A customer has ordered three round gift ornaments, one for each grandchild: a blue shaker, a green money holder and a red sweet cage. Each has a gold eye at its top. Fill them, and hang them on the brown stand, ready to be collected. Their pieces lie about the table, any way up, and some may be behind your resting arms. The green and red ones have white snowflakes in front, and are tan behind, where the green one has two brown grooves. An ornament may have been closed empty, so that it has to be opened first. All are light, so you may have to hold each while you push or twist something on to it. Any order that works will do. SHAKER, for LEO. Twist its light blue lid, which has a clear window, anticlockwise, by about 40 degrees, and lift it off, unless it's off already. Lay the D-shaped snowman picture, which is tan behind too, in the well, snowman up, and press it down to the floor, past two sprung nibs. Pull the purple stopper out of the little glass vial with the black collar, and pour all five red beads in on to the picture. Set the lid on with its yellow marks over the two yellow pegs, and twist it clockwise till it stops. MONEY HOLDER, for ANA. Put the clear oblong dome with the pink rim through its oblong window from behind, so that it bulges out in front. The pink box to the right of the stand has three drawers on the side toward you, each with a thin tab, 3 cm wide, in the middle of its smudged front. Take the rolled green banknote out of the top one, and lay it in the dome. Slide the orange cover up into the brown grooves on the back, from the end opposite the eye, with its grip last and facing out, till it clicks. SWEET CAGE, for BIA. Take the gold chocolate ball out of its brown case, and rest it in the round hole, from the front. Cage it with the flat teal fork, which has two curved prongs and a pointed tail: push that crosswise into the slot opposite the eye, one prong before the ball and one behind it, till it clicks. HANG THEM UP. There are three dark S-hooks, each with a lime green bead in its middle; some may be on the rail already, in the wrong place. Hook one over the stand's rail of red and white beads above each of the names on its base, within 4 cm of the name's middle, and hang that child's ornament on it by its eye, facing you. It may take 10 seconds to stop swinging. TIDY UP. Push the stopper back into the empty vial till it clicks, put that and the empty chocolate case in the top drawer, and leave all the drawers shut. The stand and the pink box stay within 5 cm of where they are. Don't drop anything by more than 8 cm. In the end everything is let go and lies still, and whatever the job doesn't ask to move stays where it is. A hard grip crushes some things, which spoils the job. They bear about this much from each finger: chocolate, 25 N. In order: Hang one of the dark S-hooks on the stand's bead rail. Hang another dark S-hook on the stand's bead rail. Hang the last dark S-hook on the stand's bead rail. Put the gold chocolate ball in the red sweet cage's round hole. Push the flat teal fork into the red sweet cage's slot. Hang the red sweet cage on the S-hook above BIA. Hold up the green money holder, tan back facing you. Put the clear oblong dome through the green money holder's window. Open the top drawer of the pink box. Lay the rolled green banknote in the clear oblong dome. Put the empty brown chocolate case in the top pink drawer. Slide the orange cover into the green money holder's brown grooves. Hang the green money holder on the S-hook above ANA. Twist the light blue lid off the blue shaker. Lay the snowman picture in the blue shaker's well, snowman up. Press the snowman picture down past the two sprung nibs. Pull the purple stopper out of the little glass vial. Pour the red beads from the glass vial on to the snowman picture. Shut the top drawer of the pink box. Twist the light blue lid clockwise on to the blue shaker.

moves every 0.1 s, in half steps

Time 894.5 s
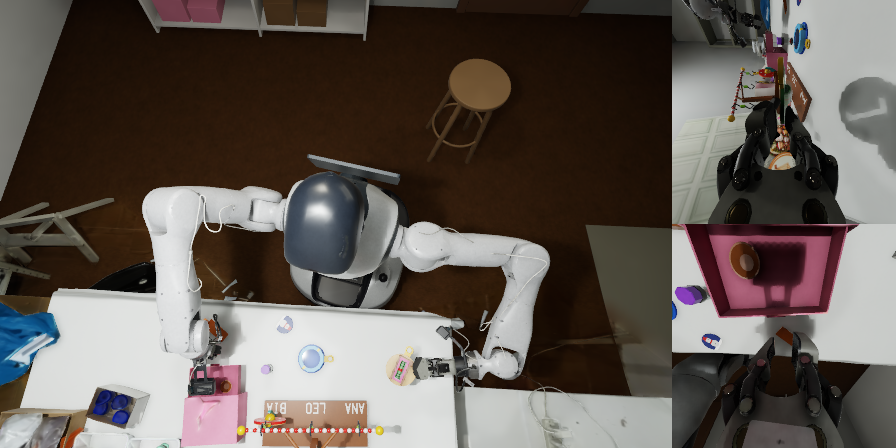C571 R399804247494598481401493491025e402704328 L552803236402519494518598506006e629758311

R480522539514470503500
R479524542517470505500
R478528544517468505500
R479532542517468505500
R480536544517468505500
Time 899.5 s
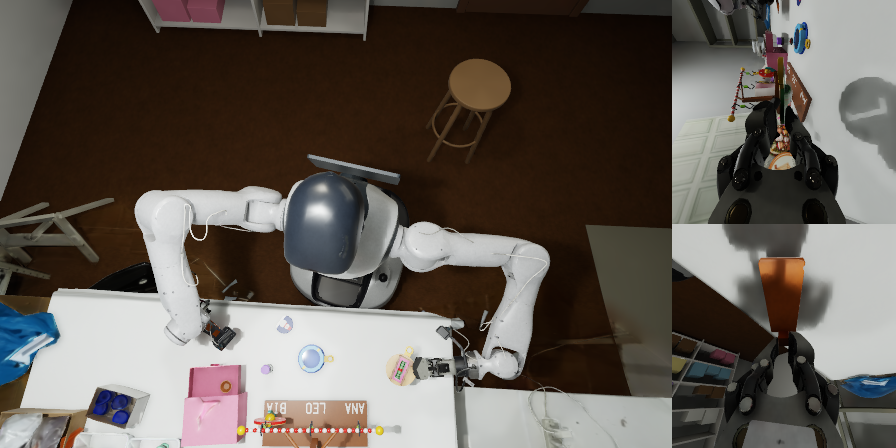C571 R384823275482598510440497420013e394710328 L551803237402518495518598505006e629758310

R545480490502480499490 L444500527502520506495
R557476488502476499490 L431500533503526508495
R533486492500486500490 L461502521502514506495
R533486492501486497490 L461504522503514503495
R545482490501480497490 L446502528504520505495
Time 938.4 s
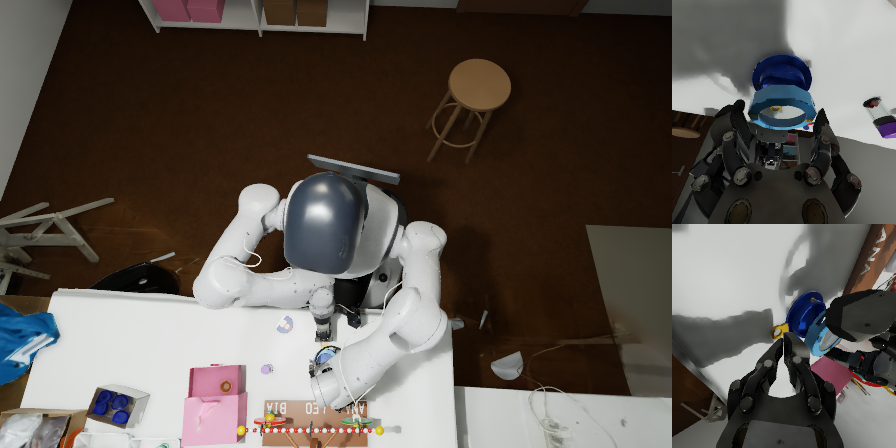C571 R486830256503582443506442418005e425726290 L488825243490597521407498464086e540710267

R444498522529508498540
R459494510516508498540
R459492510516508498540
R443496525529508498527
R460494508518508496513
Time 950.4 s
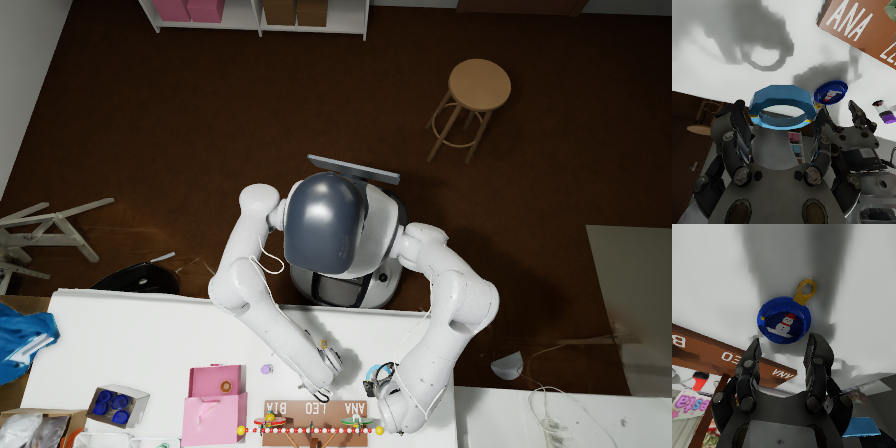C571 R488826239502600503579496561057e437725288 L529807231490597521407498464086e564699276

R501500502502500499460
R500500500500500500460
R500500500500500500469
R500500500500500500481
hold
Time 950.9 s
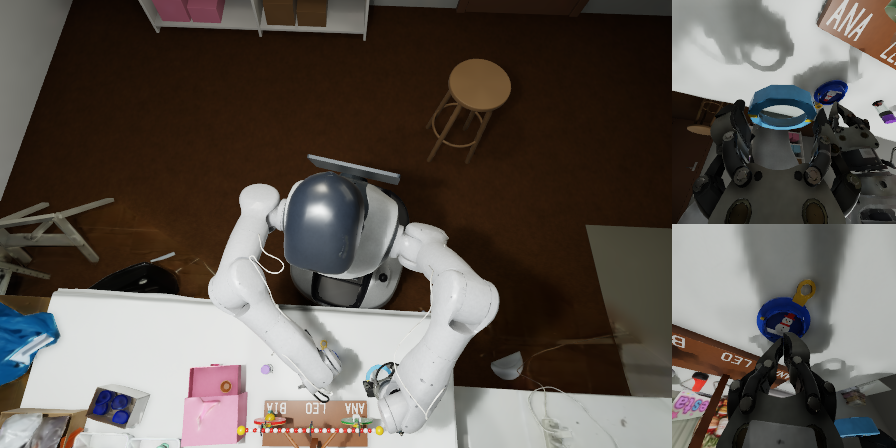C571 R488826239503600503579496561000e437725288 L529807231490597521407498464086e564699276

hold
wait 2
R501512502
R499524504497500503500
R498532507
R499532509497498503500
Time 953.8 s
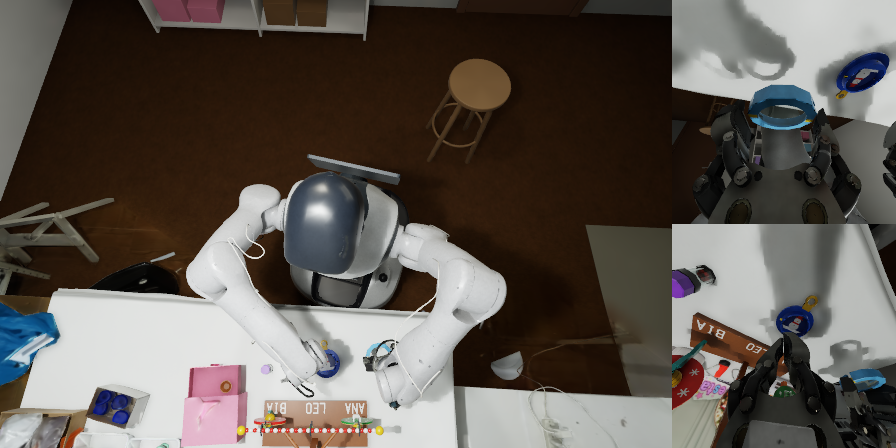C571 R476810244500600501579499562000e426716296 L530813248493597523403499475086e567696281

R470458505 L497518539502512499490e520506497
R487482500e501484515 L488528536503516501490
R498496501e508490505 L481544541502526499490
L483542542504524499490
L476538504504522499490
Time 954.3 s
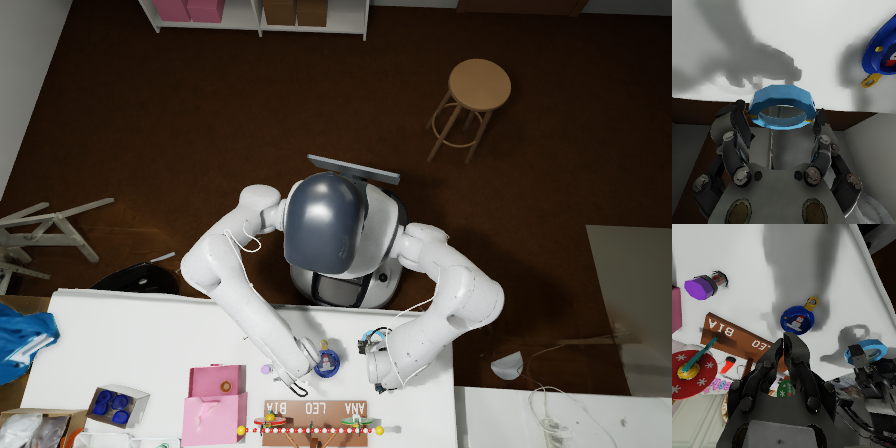C571 R474806244501600500579499562000e424713299 L527821257497597525400499493086e565699277

L466542470504524499490
L470534470502518499490
L481544477502508499490e483540457
L486554478500506500490e488546455
L489546483
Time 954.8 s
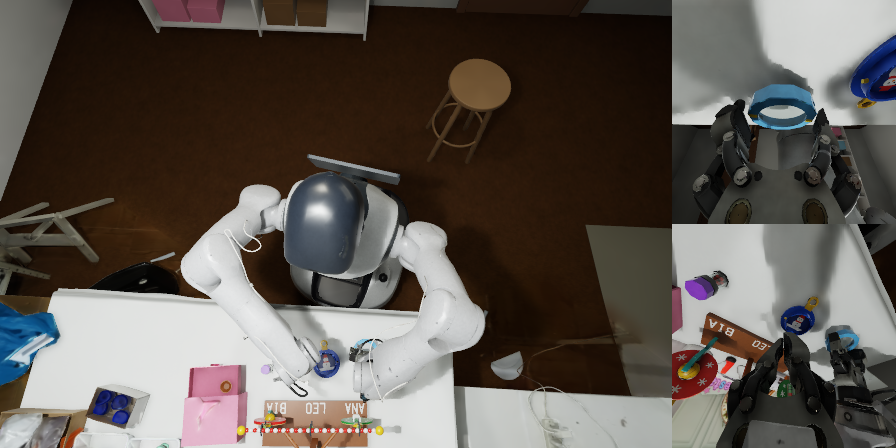C571 R474806244501600500579499562000e424712299 L521832250501596527400500504086e558708266

L494530494
L497526497
L498518501
L500510500
L499504498500500500514
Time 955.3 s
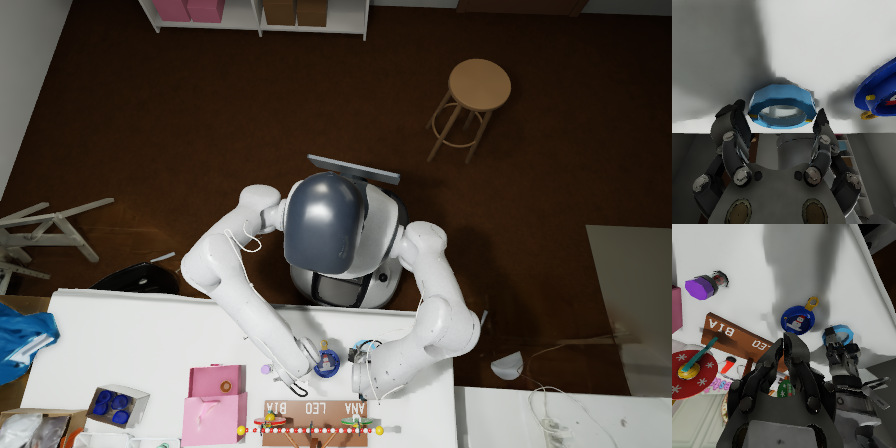C571 R474806244501600500579499562000e424712299 L521836250501596527400500505086e557711263

L499502498500500500512
L499500498500500500510
hold
hold
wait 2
L499488498
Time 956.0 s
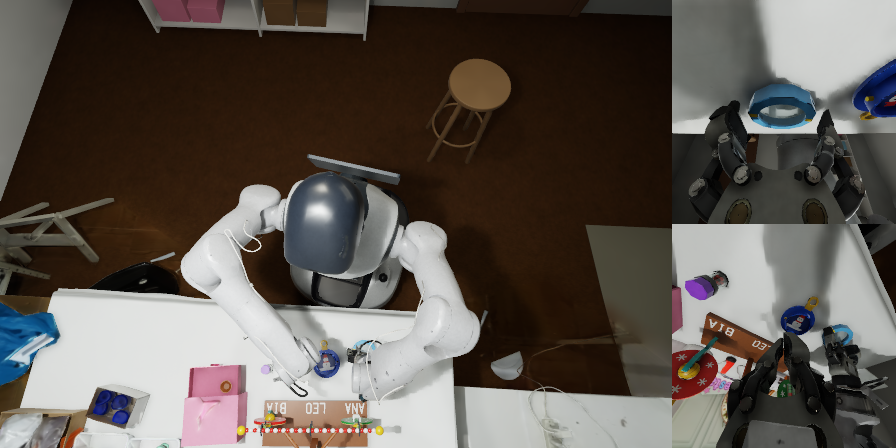C571 R474806244501600500579499562000e424712299 L521836250501596527400500505097e557711263

L499480498
L498476494
L499480496
L499484498
L499486498
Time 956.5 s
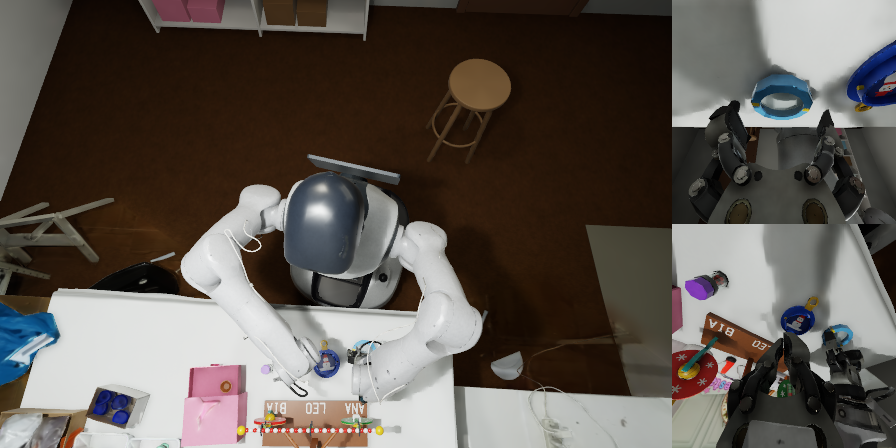C571 R474806244501600500579499562000e424712299 L521832249501596527400500505097e558709265

L499486498e513498502
L499486498e513498502
L497488499
L499492498
hold
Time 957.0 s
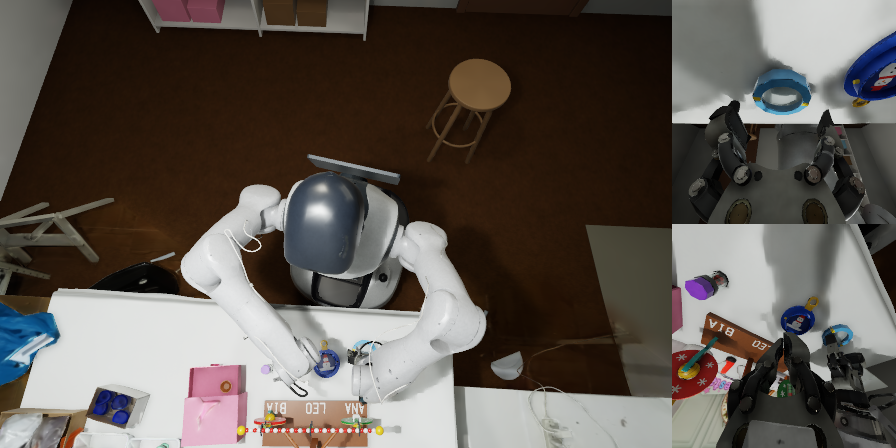C571 R474806244501600500579499562000e424712300 L521829249501596527400500505097e559708266

hold
hold
R483500511503512497500 L471492496493508505460
R465500521505522496500 L442486491484516508460
R461500521505522496500 L435486491484518508460
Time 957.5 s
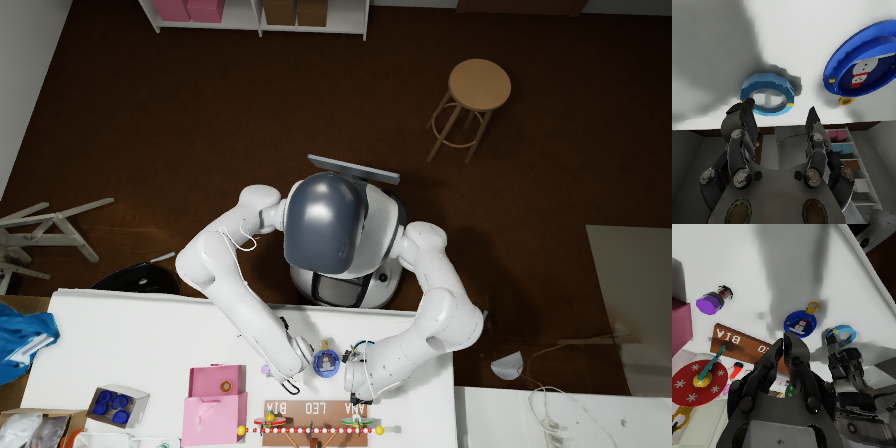C571 R470807247503600502584497554000e420712301 L513828247500598520401497512059e557707267

R461498521504522494500 L437486495484518508475
R457498522505526492500 L433484490482518509487e488498502
R461500521504524494500 L438484493484516508500e489500500
R461500521504524494500 L436486493484516508500
R459498523506524494500 L433486490484518508500
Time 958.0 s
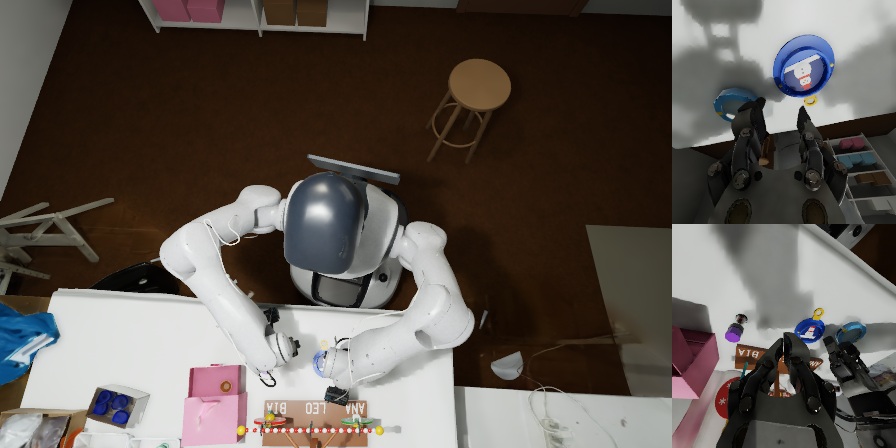C571 R460807252509599506593490535000e411711307 L497824245494600505404493527040e552706268

R461498521504524494500e470492530 L437486491484518508500
R461500522504524494500e472492534 L437486491484518508500
R458500524504526494500 L431484491482518509500e482506496
R461498521504524494500 L435484491484516508500e485508495
R461498521504522494500 L435488496486518509500
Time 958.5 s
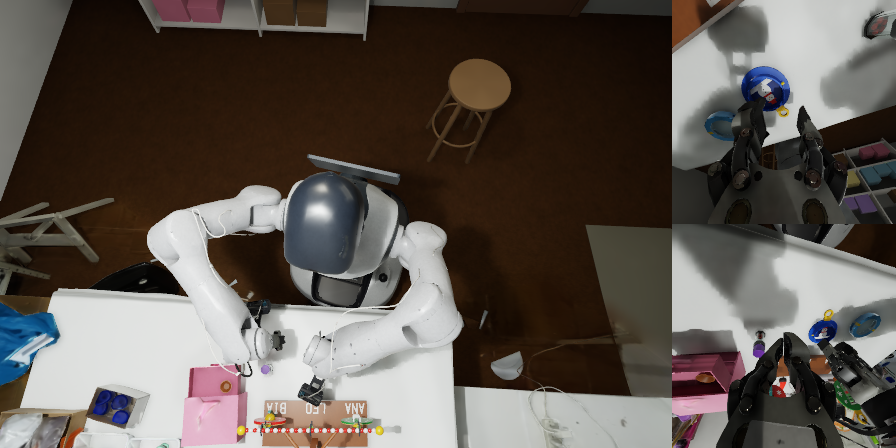C571 R450806258515599507598484514000e402711315 L481820242487599492410492543040e546707268

R459500523506524494500 L431486491482518509500
R461500522504524494500 L438486493484516508500
R461498522504524494500 L438486493484518508500
R459498523505526492500 L433486490482518509500
R463500520504524494500 L436488493484516508500e480514492
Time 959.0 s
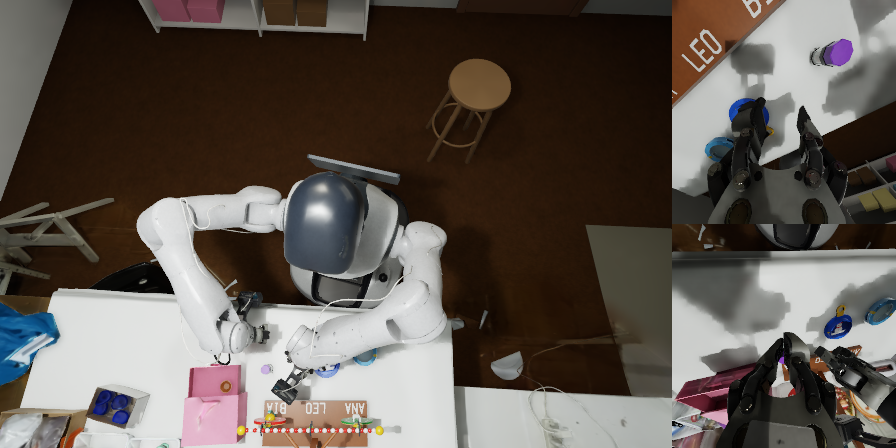C571 R440806263522597508597479492000e394712324 L464816238478595478419494558040e539707270

R463500522504522494500e478502538 L436488493484516508500e481516490
R462498524506524494500 L430486495484518510500
R461498521504524494500 L437486495486518507500
R465500521504522494500 L440488494486516507500
R467500520504522494500 L442488493486514507500
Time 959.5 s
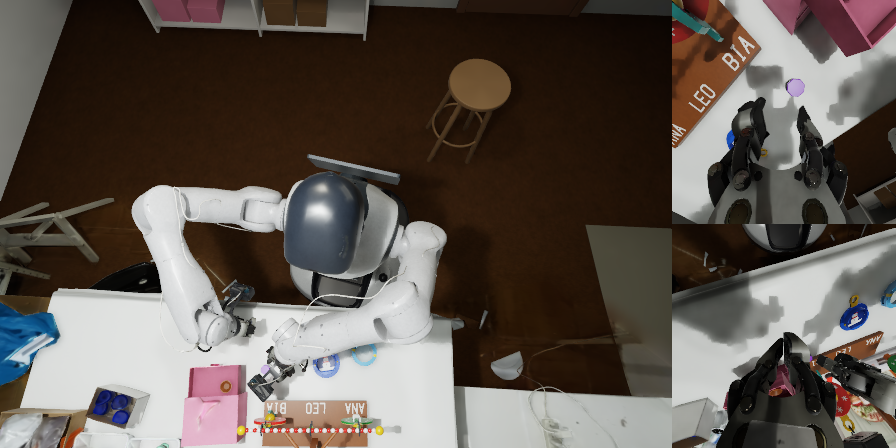C571 R430807269527596507593476471000e388714333 L448812236467589469429498570040e533710270

R470500517504518494500 L450490497488512507500
R478498514502514495500 L460492495489510506500e488516491
R488500509501508497500 L478498497494506502500e498514488
R488500509501510497500 L492502503
R483500512503512497500
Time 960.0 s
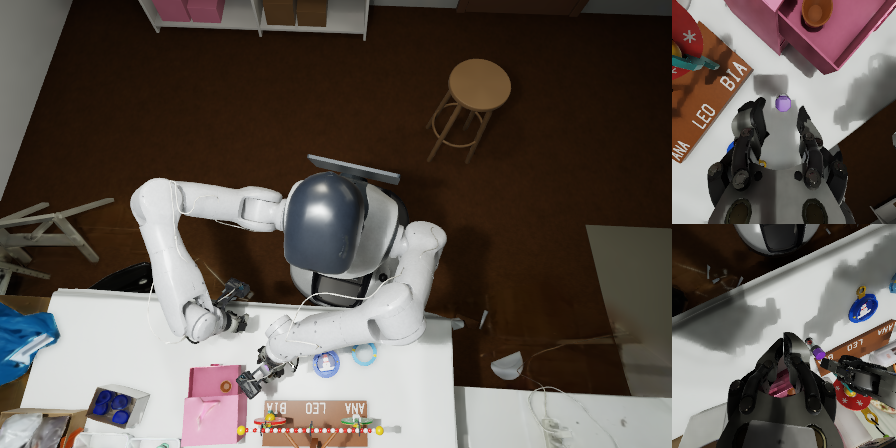C571 R425806272531595506588474461000e385716339 L441811235463586466433500574040e530712269

R483500511503510497500
R486500509501508497500
R488500507501508497500
R489500506501508497500
R489500506502508499500
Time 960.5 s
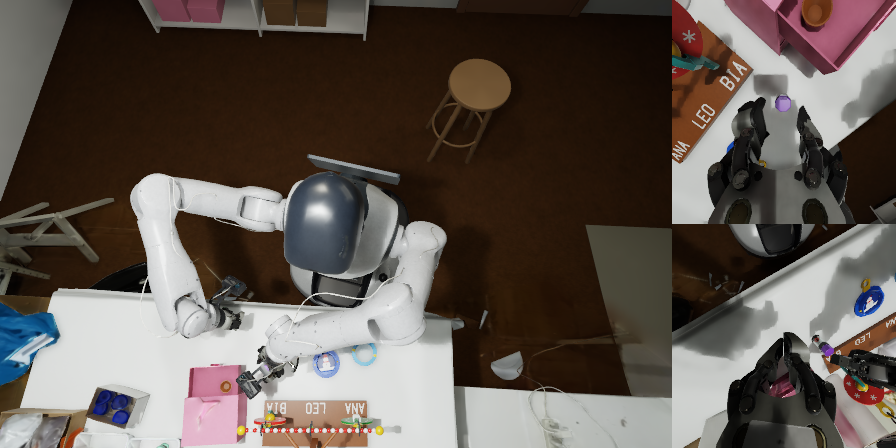C571 R421806273533594505585473454000e383718342 L441811235463586466433500574040e530712269

R492498507501506497500
R494500506501506497500
R497500503
Le504506492
Le504506492
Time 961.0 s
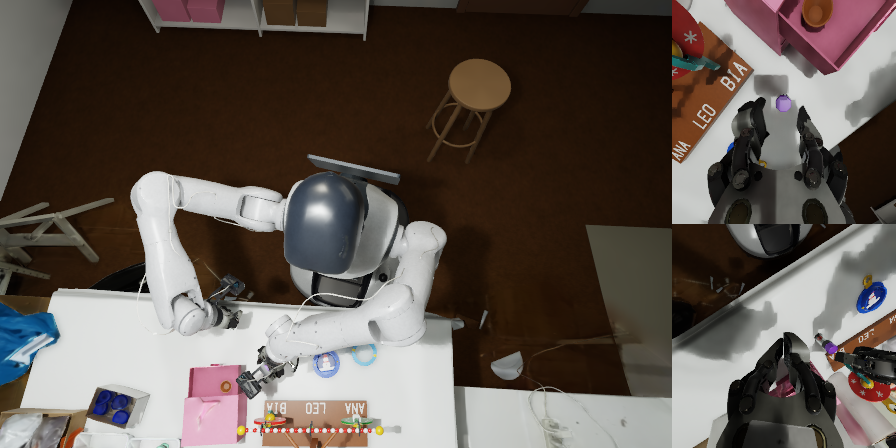C571 R420806274534594504583472451000e383718344 L441811235463586466433500574040e530713269

hold
hold
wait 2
L496518495
L492538490
L493544492
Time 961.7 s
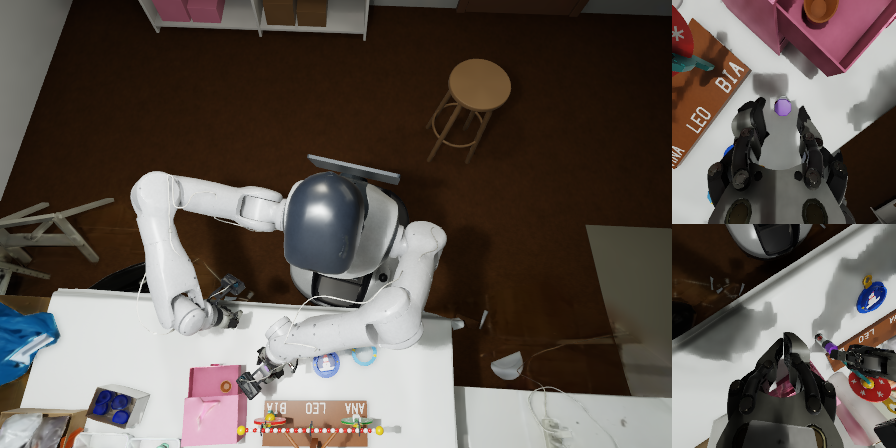C571 R420806274534594504583472451000e382718344 L440816234463586466433500574040e529716267

L495538493502500499500
L496528495e500528481
L496524495e501528480
L496516499
L497508499
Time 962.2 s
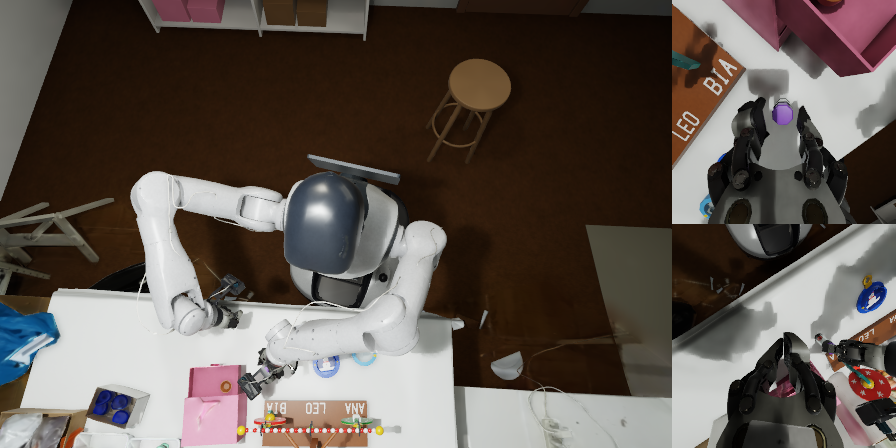C571 R420806274534594504583472451000e382718344 L439822234463587467433500574040e528721264

L497502497500500500460
L499502498500500500460
L499500498498500501473
L499500498498500501473
L499500498500500500473
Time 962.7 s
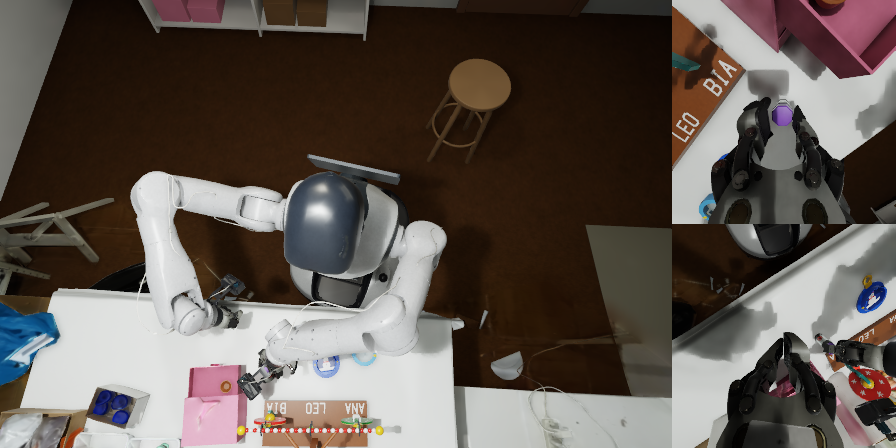C571 R420806274534594504583472451000e382718344 L439822234463587467433500574027e528721264

L499460498
L499420498
L494434496
L497476497e513498495
Le507508491
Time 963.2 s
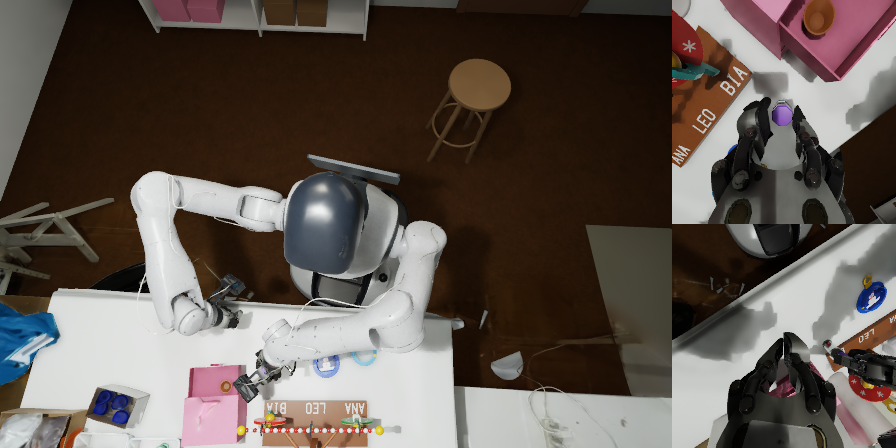C571 R420806274534594504583472451000e382718344 L439812233463587467433500574027e531717265

hold
hold
hold
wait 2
R508506487502512495540 L503502509495500515490
R518510472506526487540 L508502516490502531490
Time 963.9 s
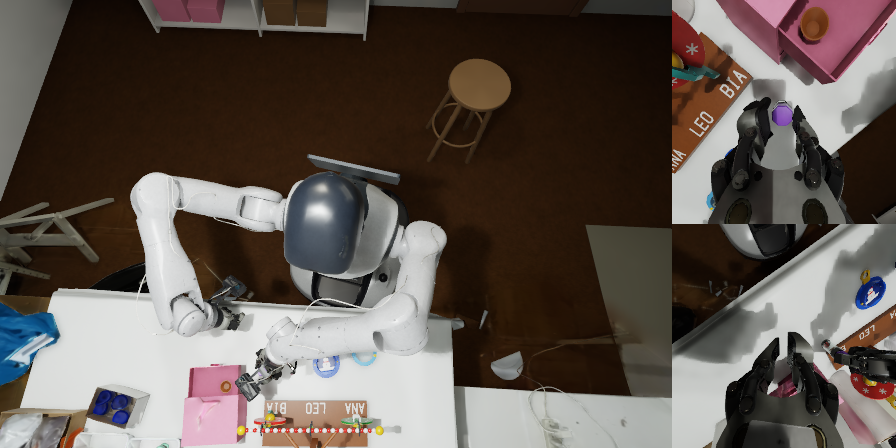C571 R422807272537593503578470445020e382719343 L439811234455582464434497575027e534718263

R518514468507532485530 L516510526491504533490
R518514468507532485511 L516512526491504533490
R518514468507532485500e503502473 L514510527491504533490
R518514468507532485500e509494473 L516512526491502533490
R514518469509530488500 L518514526491502533490e546564462
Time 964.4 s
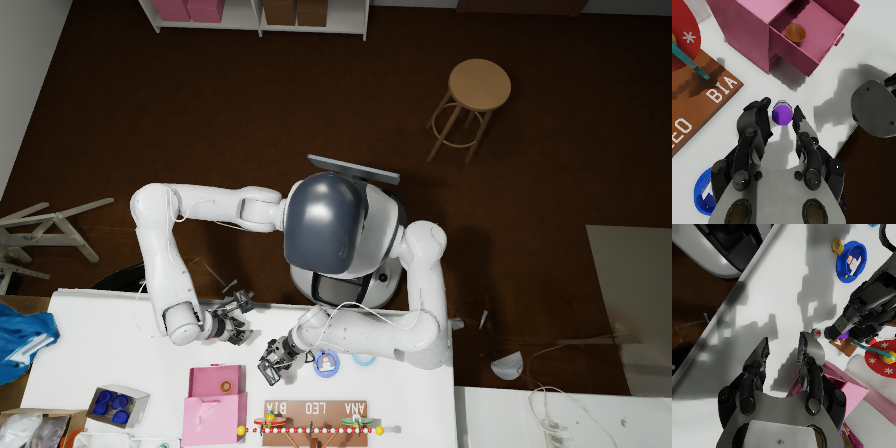C571 R427809263550586495553464423041e382721338 L441812239431558457439485578027e547726255

R516518469510530486500 L518516526493504532490e543570465
R518516468509532484500 L515514524493502532490
R518514468508532487500e510496475 L517514524491502533490
R515514471506528487500e515488476 L517516524492504531490
R509514478507522491500 L515516518495502523490
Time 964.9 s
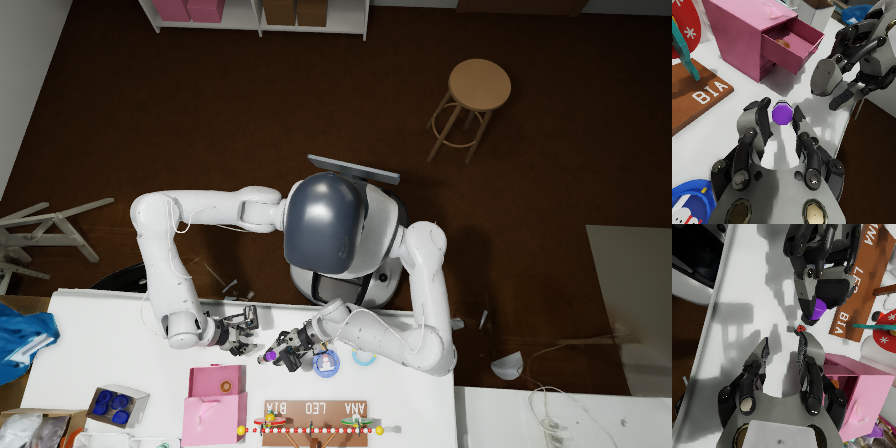C571 R432812255559579485524465410041e382722333 L443813244416530456448475582027e554742249

R508514482506518494500 L511512513496500518490
R505508490503510497500 L505508509498500511490e509534495
R505506492502508495500 L506510506498500507490
R507506489502510495500e510492488 L505502502496500512490
R504506488501510497500e512488487 L506504504496500512490
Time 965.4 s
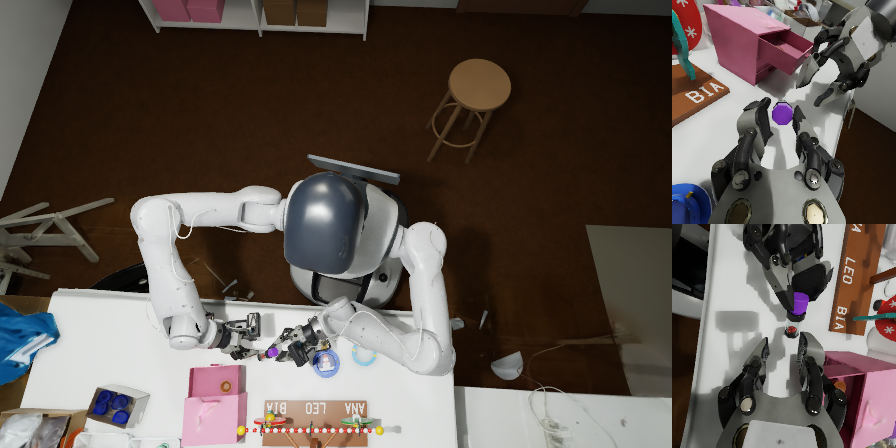C571 R434814252561577481512467406041e383722330 L445813247412518455452471583027e555750248

R503506490503510497500 L506506504497500510490
R505504492502510495500 L504504505497502510490
R505508490501508497500 L504506505497500510490
R504506494502506499500 L503506503498500505490
R502504499 L501504504
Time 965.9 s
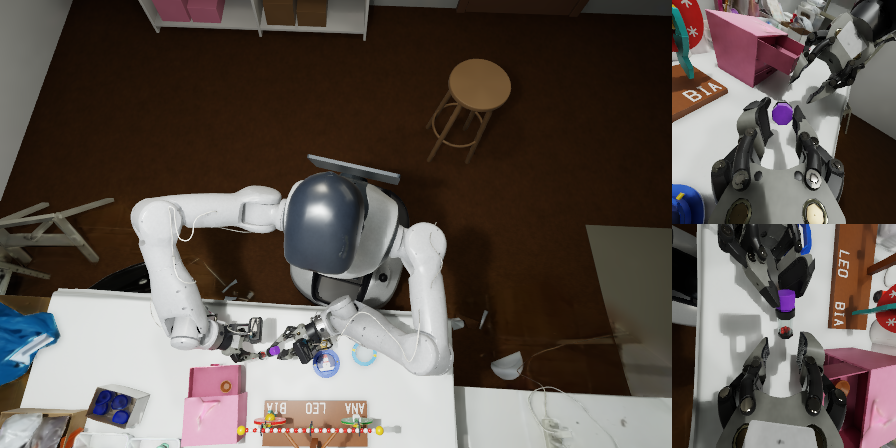C571 R435814250562575477504468405041e384721329 L446814248411511455454470584027e555755247

hold
hold
hold
R508518493499498496500
R518534485498498494500
R522534490
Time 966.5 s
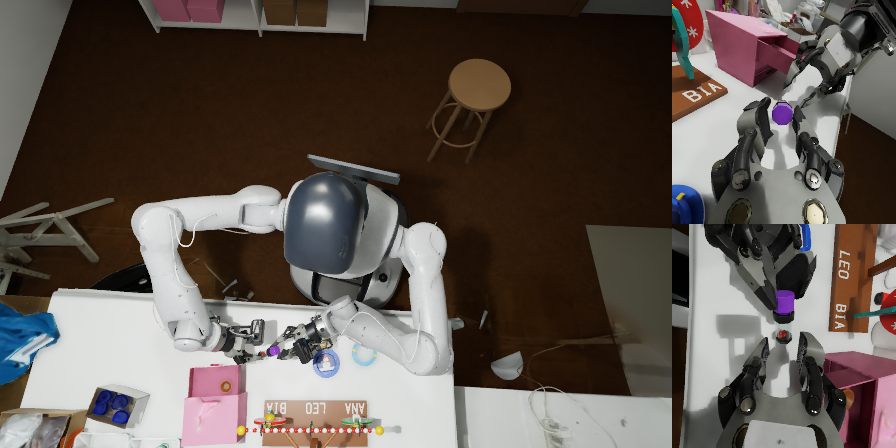C571 R437818248563574477504467406041e384723325 L446814248411511456455470584027e555755247

R521528494
R517522494
R515518495
R511512496
R508508497
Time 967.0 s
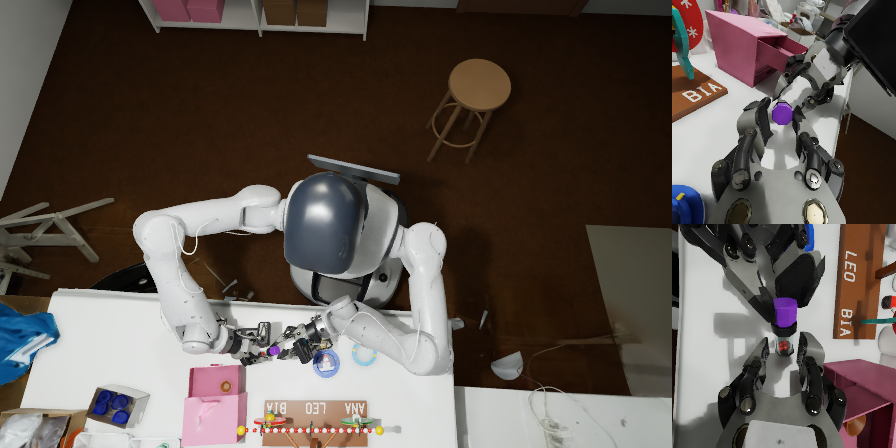C571 R440823247564574477504467406041e385725321 L446814248411511456455470584027e555755247

R504504499499500498460
R502500499499500498460
R501500502502498499473
R501500502502498499473
R500500500500500500473
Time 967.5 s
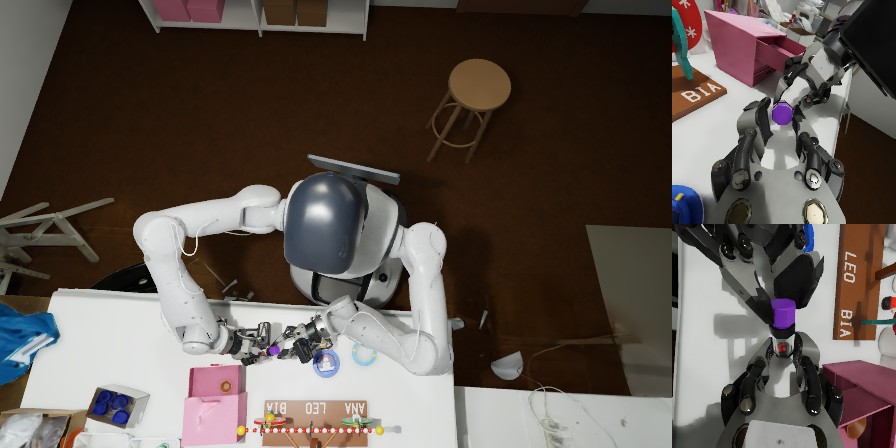C571 R441823246564573477504467406028e385726321 L445814248411510456455470584027e555755247

R500502500 L506498498
R498504501 L509494501
R494504500 L511492502
R489508498 L511492502
R484510497 L513490502
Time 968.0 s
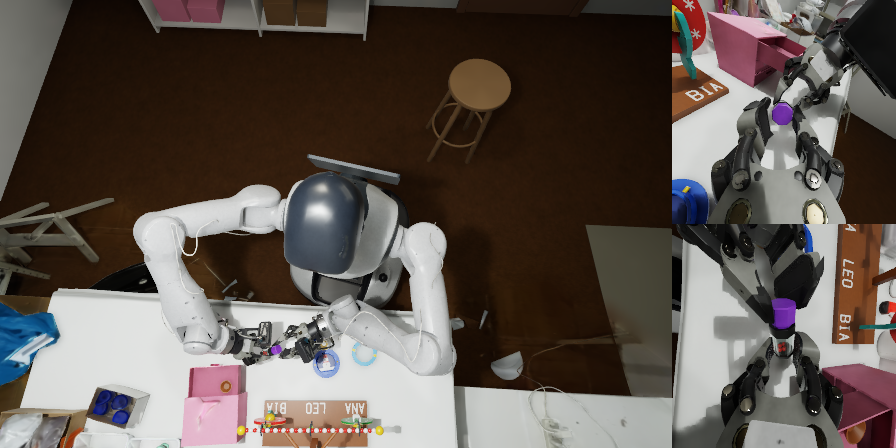C571 R443822247566572478504467406028e385726320 L447813249411511456455470584027e557753247

R479512495 L513490502
R475516494500502506490 L513490502
R470518494500504506490 L514490503
R491506499 L510492505
R495502498 L508494505
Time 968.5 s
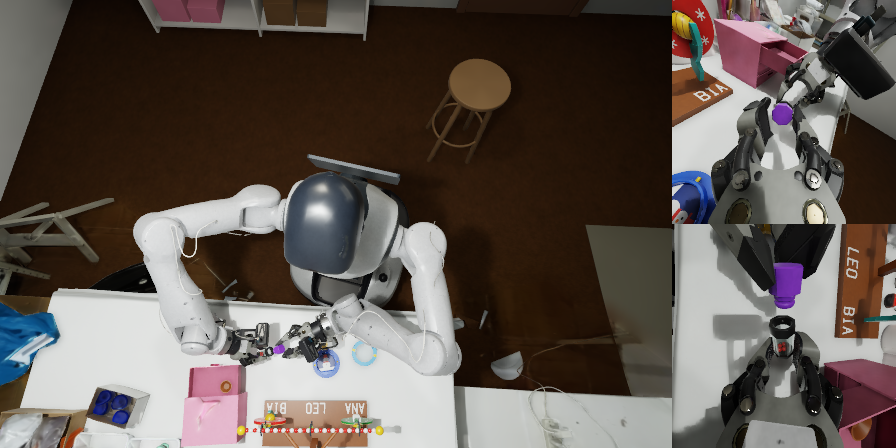C571 R439824246564573477504467406028e384727320 L450810249411510455454470584027e560752247

R497502497 L503498503
hold
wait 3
R519498517499496503490 L530498494
R538498535498494505490 L558494485
R549498546498492505490 L571494479
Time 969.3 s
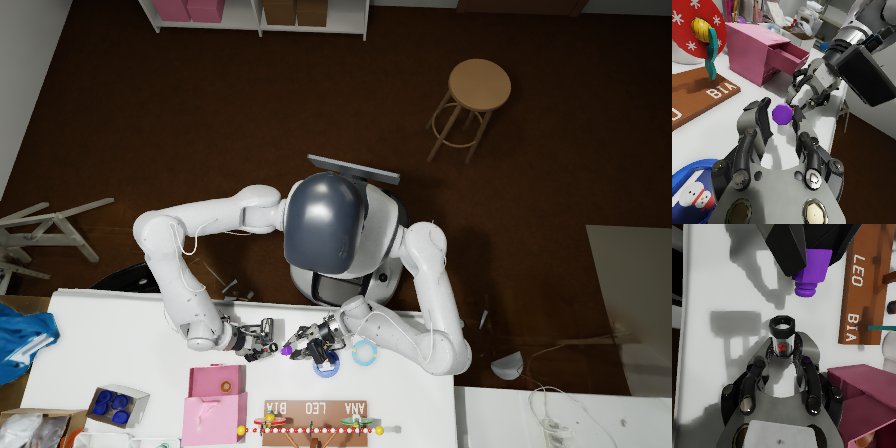C571 R444825250563574478507466406028e385725321 L458809247411510456455470584027e566749248

R532498531499494503490 L548496487e552490509
R537496519499492504490 L548496487e557492511
R549498512498490507490 L562494484
R563496516496488508490 L573496478
R545498512498492507490 L550498484
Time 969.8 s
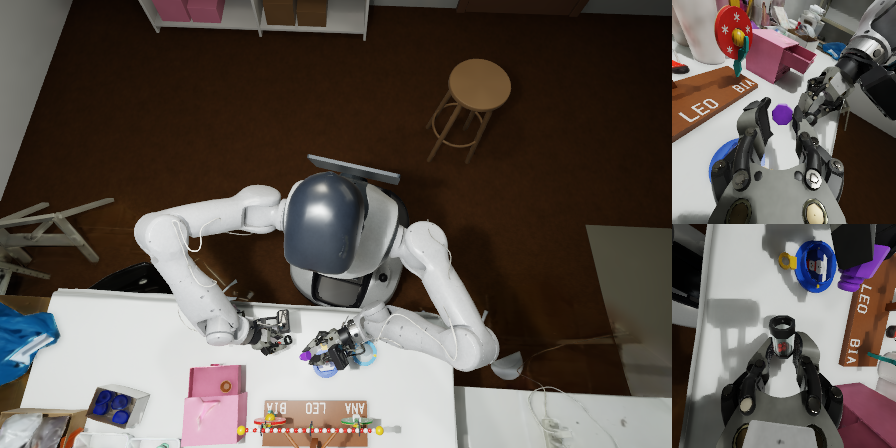C571 R455825255561577481515466407028e389722319 L472808243411510456455470584027e581744253

R545498501498490507490 L548496485
R554498485496486508490 L560494485
R563500481497484510490 L573494478e579486542
R542502487496490508490 L550496484e561496533
R539502484496490508490e527502469 L550494484
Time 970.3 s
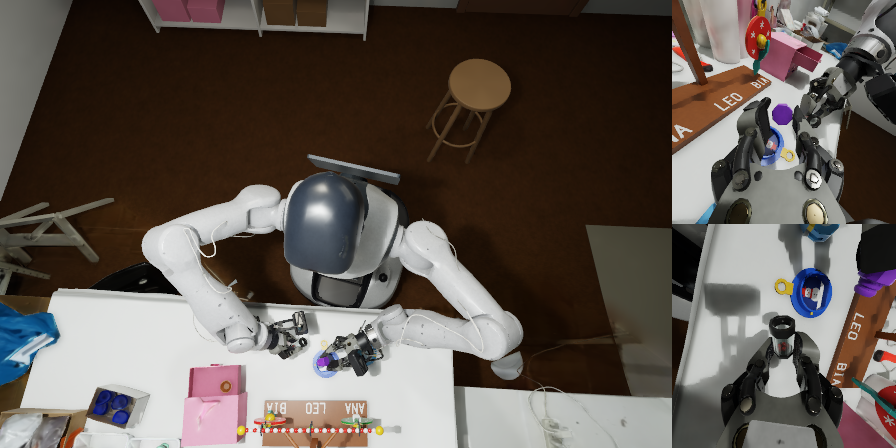C571 R466824252557581485527464410028e397720310 L486806240411510456455470584027e595740261

R545500471496490508490 L560494485
R555498465498486507490 L572494476
R537502478498490507490 L549496482
R526502467498492505490 L551494482e549500548
R520500455499494504490 L556494484e557502558
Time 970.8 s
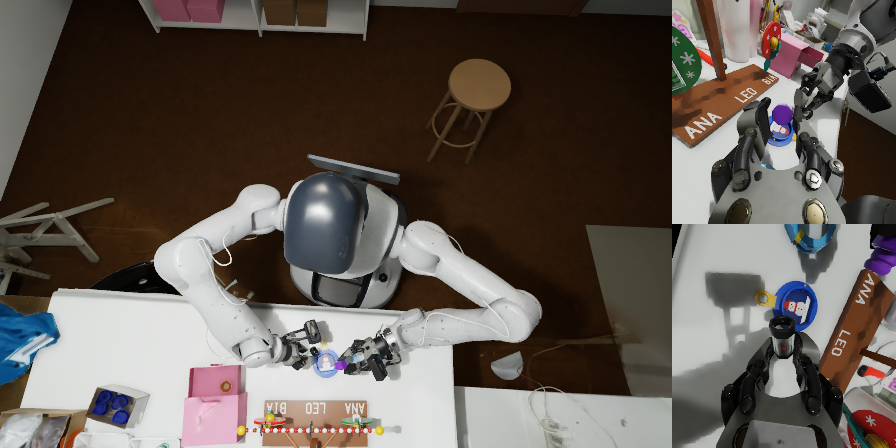C571 R475824245554583488535465413028e405720302 L498805237410511457456470585027e606736270

R519498453498494505490 L558494477
R517500464498494505490 L547494483
R513502476 L532496488
R508510482 L514498493
R507516485501498502490 L503500497
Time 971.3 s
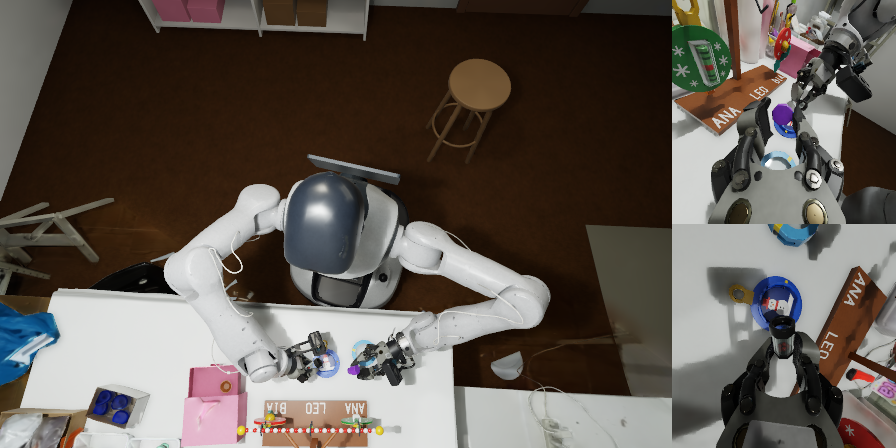C571 R478825236552585489540465415028e411723297 L508804234411510456455470584027e613735279

R506516487
R505512492
R504510492
R504508492500498500490
R504508492
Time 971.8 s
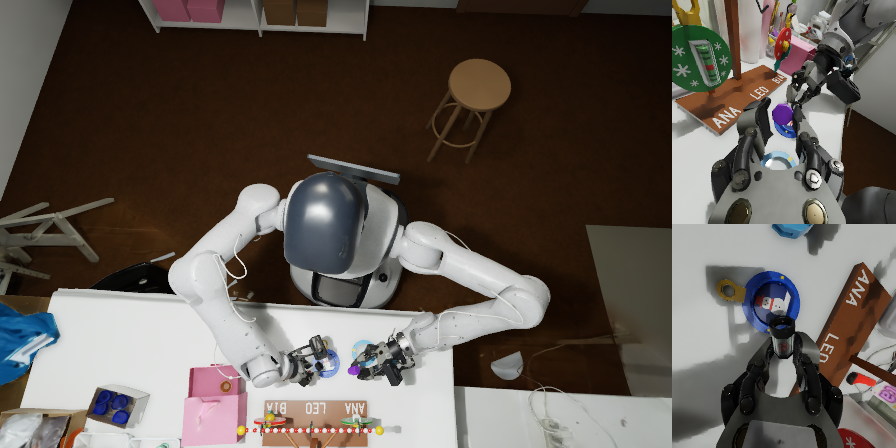C571 R479828233551585489541465416028e412726294 L508804234411510456455470584027e613735279

R504510492
R504508494501498502490
R504504499
hold
hold
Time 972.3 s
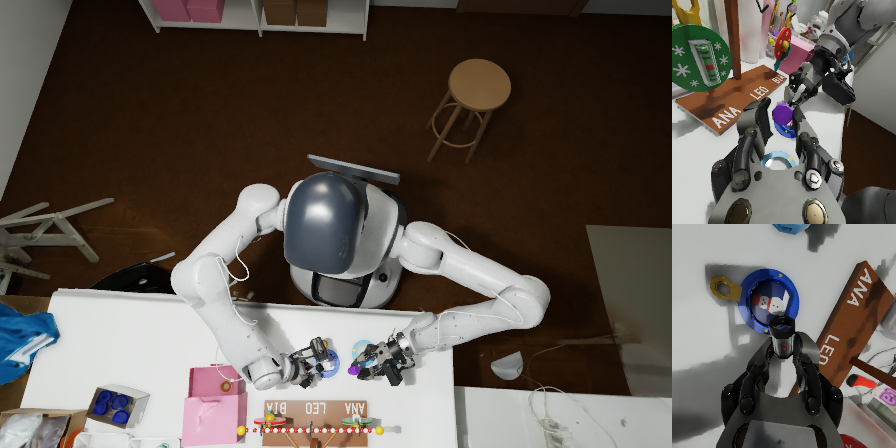C571 R479829232551586489541465416028e414726293 L508804234411510456455470584027e613735279

hold
R500500500491498510490
R499500498482498521490
R503494501482498526490
R503494501482498526490
R502494499479498525490
